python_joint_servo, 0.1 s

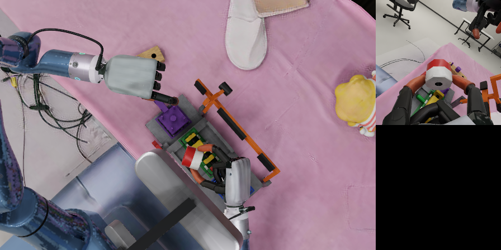R joints 47 -114 -2 -54 -96 80 51, 308 52 174, -26 90 -35, 79 40 46, 44, tips 29 98 121, 23 135 140, 4 69 73, -14 77 68, -33 79 67. L joints -34 -68 6 -77 114 95 -4, 335 195 266, 31 -54 -78, 38 -68 62, 53, tips -17 86 127, -3 132 151, 7 71 81, 25 77 72, 45 80 77. Camera 223 -9 1374, 10 11 -99, 74 -67 0
right.servo_j([0.812, -1.996, -0.037, -0.934, -1.677, 1.402, 0.893])
right.gripper.move(0.044)
right.move_thumb(0.029, 0.098, 0.121)
right.move_index(0.023, 0.135, 0.140)
right.move_middle(0.004, 0.069, 0.073)
right.move_ring(-0.014, 0.077, 0.068)
right.move_little(-0.033, 0.079, 0.067)
left.servo_j([-0.590, -1.191, 0.098, -1.344, 1.992, 1.650, -0.061])
left.gripper.move(0.053)
left.move_thumb(-0.017, 0.086, 0.127)
left.move_index(-0.003, 0.132, 0.151)
left.move_middle(0.007, 0.071, 0.081)
left.move_ring(0.025, 0.077, 0.072)
left.move_little(0.045, 0.080, 0.077)

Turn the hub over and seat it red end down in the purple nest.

right.servo_j([0.833, -2.012, -0.041, -0.895, -1.699, 1.416, 0.821])
right.gripper.move(0.000)
right.move_ring(-0.014, 0.077, 0.067)
left.servo_j([-0.608, -1.189, 0.104, -1.232, 1.946, 1.629, -0.196])
left.gripper.move(0.061)
left.move_thumb(-0.017, 0.087, 0.127)
left.move_index(-0.003, 0.131, 0.151)
